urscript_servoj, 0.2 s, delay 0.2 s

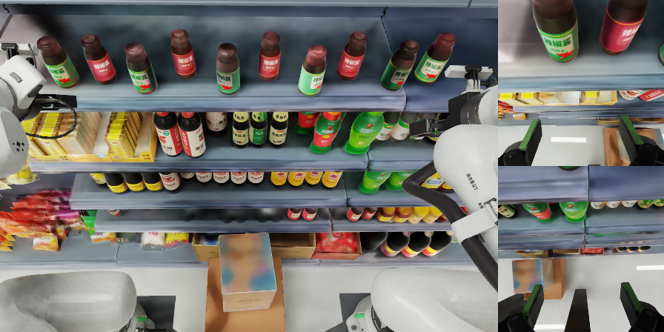R joints -3 -62 -8 -160 -3 125 -5, 348 -410 396, 46 1 -89, 0 -100 -1, 86. L joints 3 -47 15 -159 1 152 18, 438 467 398, 65 1 -76, 2 -100 1, 85. Camera -119 24 1025, 52 -2 -85, -1 -100 2
servoj([-0.0560, -1.0794, -0.1328, -2.7909, -0.0509, 2.1872, -0.0926]) # right
rq_move(0) # right
servoj([0.0586, -0.8168, 0.2592, -2.7734, 0.0090, 2.6604, 0.3103]) # left
rq_move(1) # left

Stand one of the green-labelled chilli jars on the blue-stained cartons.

servoj([-0.0493, -0.6653, 0.3761, -2.6936, -0.0309, 2.8095, 0.3986]) # left
rq_move(15) # left
